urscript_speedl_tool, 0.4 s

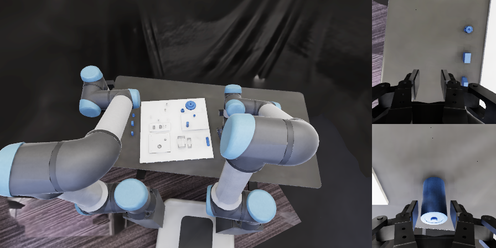R 239 1024 460, 5 84 -55, 100 1 9, 41. L -363 937 583, 0 100 0, 100 0 9, 28. Camera 1080, 1 87 48, 100 -1 0

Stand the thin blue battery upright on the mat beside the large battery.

speedl(in_tool([-0.021, 0.001, -0.036, 0.00, 0.71, 0.00]), a=5) # right
rq_move(133) # right
speedl(in_tool([0.000, 0.000, 0.000, 0.00, 0.00, 0.00]), a=5) # left
rq_move(170) # left
